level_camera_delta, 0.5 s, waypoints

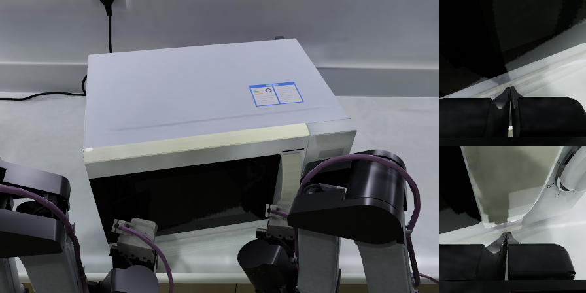R 139 697 494, 17 11 98, 98 -7 -16, 0. L -124 697 440, 18 20 96, 98 5 -19, 0. Camera 714, 1 68 73, 100 -2 0

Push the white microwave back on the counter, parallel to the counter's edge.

R483470516505502511500 L480469523505484493500
